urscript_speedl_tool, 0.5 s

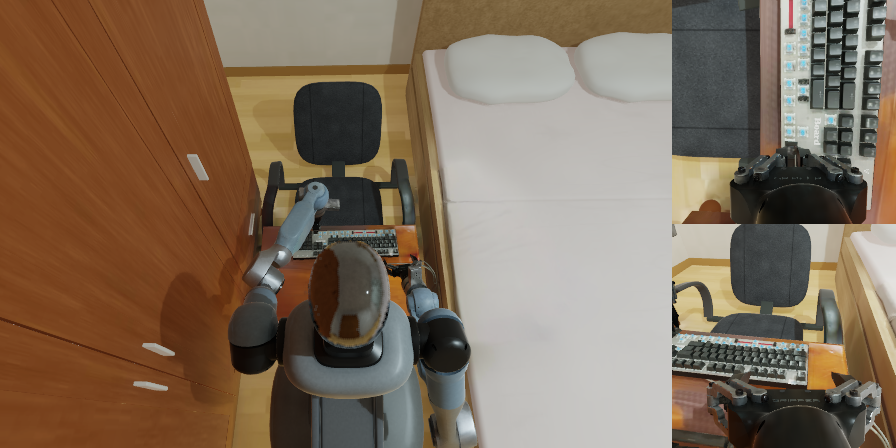R 215 1386 578, -14 60 79, 99 2 16, 104. L -105 1471 734, -6 100 3, 2 3 -100, 14. Camera 1526, -1 89 46, 100 1 0

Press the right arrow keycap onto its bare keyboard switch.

speedl(in_tool([0.000, 0.000, 0.000, 0.00, 0.00, 0.00]), a=5) # right
rq_move(0) # right
speedl(in_tool([0.004, -0.006, 0.003, -0.02, 0.00, 0.00]), a=5) # left
rq_move(232) # left
